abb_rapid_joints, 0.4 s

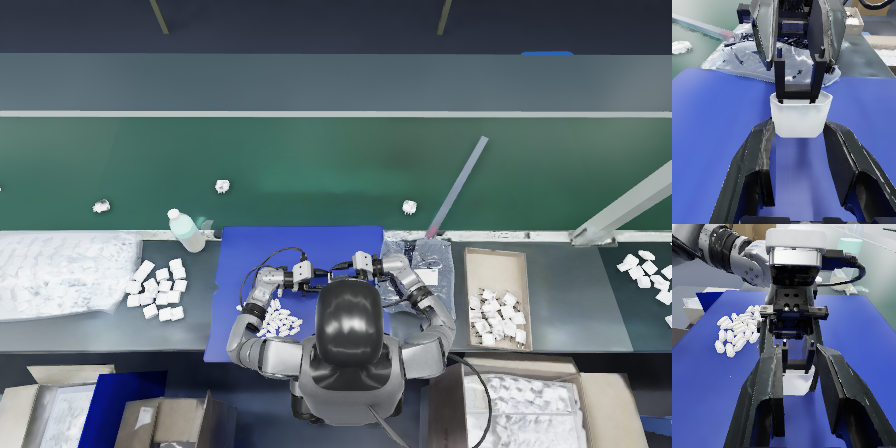R joints -37 -27 33 14 28 -4 63, 251 36 113, -8 98 -18, 100 9 4, 23. L joints -21 42 -21 13 -25 -8 -66, 248 51 67, 8 -96 -27, -100 -8 0, 33. Camera -125 38 1122, 47 -1 -88, 0 -100 1
T_ROB_R: MoveAbsJ [-37.0,-27.1,32.6,14.3,27.9,-4.2,63.3], vmax, fine, tool0;
T_ROB_R: g_MoveTo 22.5;
T_ROB_L: MoveAbsJ [-21.4,41.8,-21.3,12.8,-25.2,-8.3,-66.2], vmax, fine, tool0;
T_ROB_L: g_MoveTo 32.7;

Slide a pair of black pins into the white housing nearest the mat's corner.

T_ROB_R: MoveAbsJ [-36.9,-26.3,32.9,15.8,27.3,-5.3,63.5], vmax, fine, tool0;
T_ROB_R: g_MoveTo 11.6;
T_ROB_L: g_MoveTo 22.1;
